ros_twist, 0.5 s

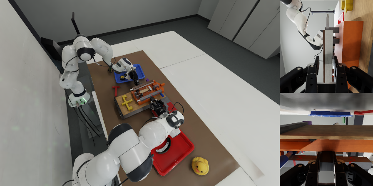R 586 -63 123, -2 100 1, -100 -2 -2, 25. L 537 118 154, -5 -100 0, 0 0 -100, 33. Camera 245 -528 951, 26 55 -79, 90 -43 0

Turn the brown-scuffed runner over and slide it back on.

right_twist: {linear: {x: 0.000, y: 0.000, z: 0.000}, angular: {x: 0.00, y: 0.00, z: 0.00}}
right_gripper: {position: 0.000}
left_twist: {linear: {x: -0.003, y: -0.024, z: 0.001}, angular: {x: -0.01, y: 0.00, z: -0.02}}
left_gripper: {position: 0.033}
